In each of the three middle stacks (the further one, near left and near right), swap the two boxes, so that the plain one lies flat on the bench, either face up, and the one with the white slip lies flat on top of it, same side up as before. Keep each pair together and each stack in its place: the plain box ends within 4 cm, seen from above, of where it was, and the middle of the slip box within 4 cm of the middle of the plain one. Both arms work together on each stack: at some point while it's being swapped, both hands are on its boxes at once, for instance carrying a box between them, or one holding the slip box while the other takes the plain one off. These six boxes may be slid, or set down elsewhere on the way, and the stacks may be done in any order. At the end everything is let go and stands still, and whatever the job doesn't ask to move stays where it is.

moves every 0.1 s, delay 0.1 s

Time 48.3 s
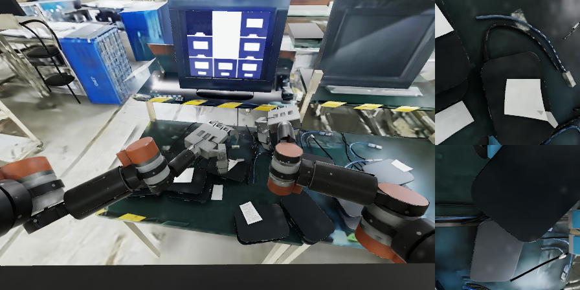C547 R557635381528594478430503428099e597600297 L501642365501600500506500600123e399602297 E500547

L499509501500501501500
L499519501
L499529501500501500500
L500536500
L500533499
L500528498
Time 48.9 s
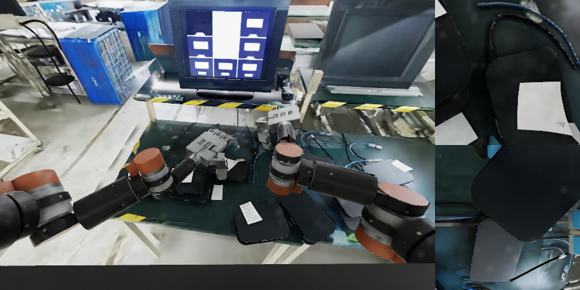C547 R557635381528594478430503428099e597600297 L501656366500600501508499600123e402607292 E500547

L500517499
L500508499
L500503500
hold
hold
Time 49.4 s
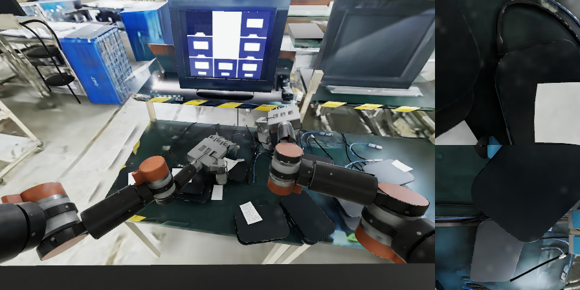C547 R557635381528594478430503428099e597600297 L501662366500600500508500600123e406611288 E500547

hold
L502500504500500500460
L504500509500500501460
L503500506
hold
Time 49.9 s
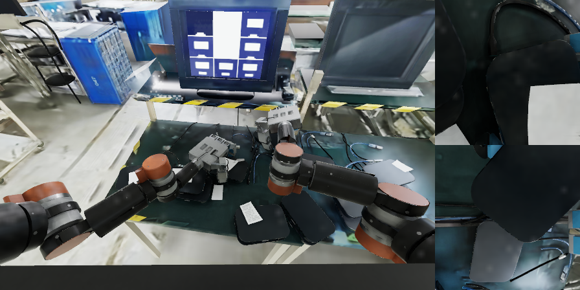C547 R557635381528594478430503428099e597600297 L502662368499600500508500600093e408610288 E500547

L500497500
L500494500
L500479501
L500466501
L492458504
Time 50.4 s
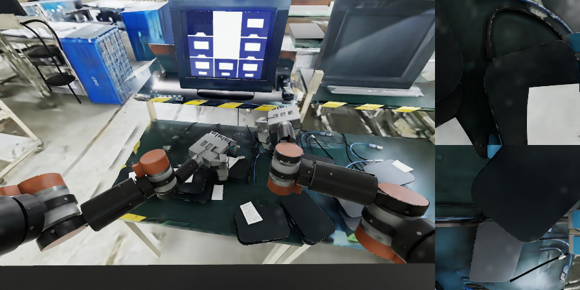C547 R557635381528594478430503428099e597600296 L502656368499600500507501600092e404606292 E500547

L484455507
R493500498500498500500 L464464515
R486500495500495500500 L446473521
R468500489500489500500 L436487525
R453501484500484500500e488505494 L433497527501498500500
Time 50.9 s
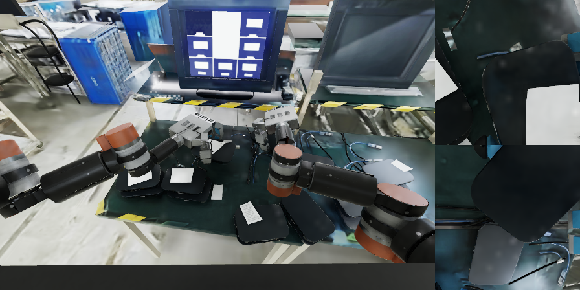C547 R552635379529594480435504424099e595600296 L484638374499600500508500600091e384592303 E500547

R446502481500482500500e486505493 L434500526
R444503480499482500500 L438500523
R445507480500482500500 L455499517
R446512480500482500500 L471499511
R463512486500487499500 L487500505
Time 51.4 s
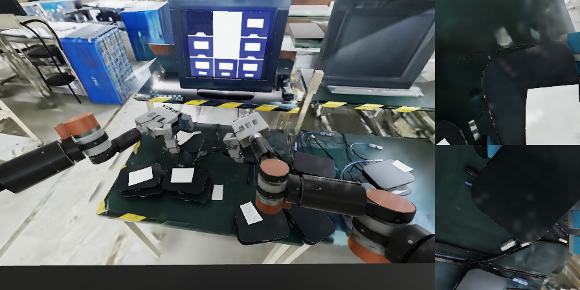C547 R522637369534594491465503407100e589602293 L455638386500600500507500600091e364586303 E500547

R477509492500492500500 L496500502
R490505496500496500500
R498502499
hold
hold
